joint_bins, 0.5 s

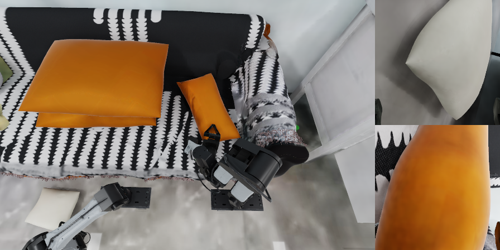R joints 50 95 5 61 56 -66, 268 -128 59, 95 -16 -26, 26 -3 96, 98. L joints 130 187 86 34 55 -25, -125 594 -320, 49 70 -53, 34 41 85, 98. Camera -93 -15 849, 46 -1 -89, 2 -100 2

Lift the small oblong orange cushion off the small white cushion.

128 127 129 127 129 128 255 129 149 144 147 132 108 255
